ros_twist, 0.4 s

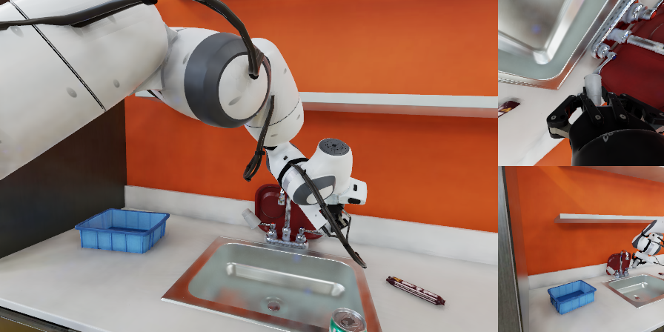R 754 -401 103, 62 -5 -79, 63 63 45, 40. Camera -88 -352 414, 95 26 -16, 28 -96 5

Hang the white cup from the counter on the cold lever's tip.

twist: {linear: {x: -0.001, y: -0.002, z: 0.002}, angular: {x: 0.00, y: 0.00, z: 0.00}}
gripper: {position: 0.000}
